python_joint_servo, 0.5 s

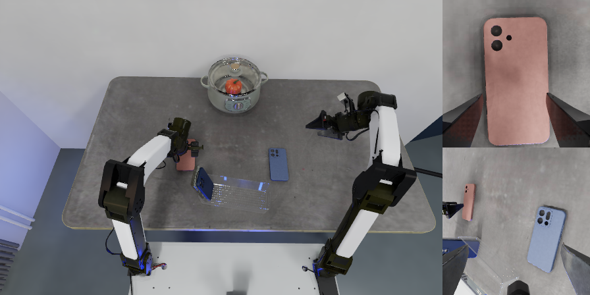R joints -16 115 114 -85 -48 -17, 415 -281 212, 22 71 -67, 15 -70 -69, 87. L joints -16 108 76 -37 -6 -16, 413 196 50, 33 -1 -94, 1 -100 1, 58. Camera -89 50 925, 52 0 -86, 0 -100 1
right.servo_j([-0.276, 2.002, 1.992, -1.488, -0.839, -0.288])
right.gripper.move(0.087)
left.servo_j([-0.287, 1.892, 1.319, -0.637, -0.107, -0.276])
left.gripper.move(0.058)

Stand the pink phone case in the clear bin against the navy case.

right.gripper.move(0.088)
left.servo_j([-0.297, 1.959, 1.312, -0.568, -0.128, -0.303])
left.gripper.move(0.088)
